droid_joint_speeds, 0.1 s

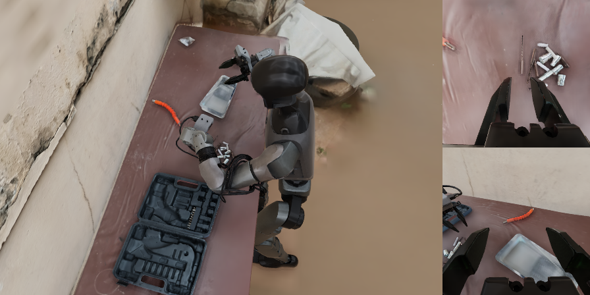R joints -8 -20 -59 -34 5 53 81, 237 -277 185, 87 39 -29, 39 -92 -7, 82. L joints -71 27 -54 6 -2 43 -72, 264 -35 68, -15 -48 -86, -96 29 1, 26. Camera 73 674 1119, 10 -55 -83, -98 -19 1

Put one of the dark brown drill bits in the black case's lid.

[0.00, 0.00, 0.00, 0.00, 0.00, 0.00, 0.00, 0.00, 0.01, -0.01, 0.00, 0.00, 0.01, 0.00, 0.01, 0.70]
